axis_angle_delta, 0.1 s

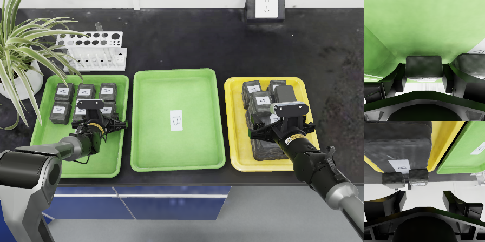R 375 -215 184, 82 18 -54, -16 98 7, 72. L 456 267 29, 75 1 -67, -1 100 0, 53. Camera -25 6 896, 48 1 -88, 2 -100 -1

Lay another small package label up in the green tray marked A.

right position: 0.3 0.0 -0.4; rotation: -0.66 -0.05 -0.75 0.6
left position: 0.0 0.1 0.1; rotation: -0.25 -0.45 0.86 0.1; gripper: 6.6
